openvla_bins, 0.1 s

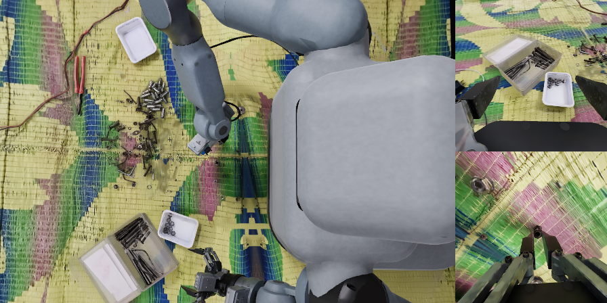R -39 -57 1335, 0 6 100, -75 -66 4, 13. L -119 324 1119, -79 -11 60, 18 -98 6, 101. Camera 1358, 0 -6 -100

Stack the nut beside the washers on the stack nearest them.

128 128 128 128 128 128 65 128 128 128 128 128 128 255
